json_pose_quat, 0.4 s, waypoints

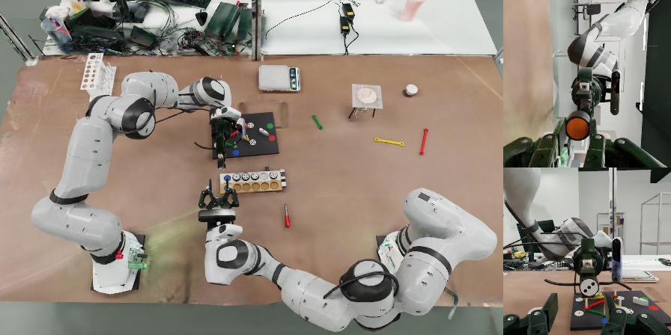R 209 149 172, 100 4 3, 4 -100 1, 56. L 282 145 172, -100 -4 -3, -3 -1 100, 29. Camera -300 28 1286, 45 0 -89, 0 -100 0
{"right": {"position": [0.209, 0.149, 0.172], "rotation": [0.012, -0.696, -0.018, -0.717], "gripper": 0.056}, "left": {"position": [0.282, 0.145, 0.172], "rotation": [0.500, 0.518, -0.497, -0.484], "gripper": 0.029}}

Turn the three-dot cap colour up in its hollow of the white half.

{"right": {"position": [0.208, 0.146, 0.170], "rotation": [0.012, -0.705, -0.011, -0.709]}, "left": {"position": [0.294, 0.090, 0.140], "rotation": [0.349, 0.628, -0.606, -0.341], "gripper": 0.000}}
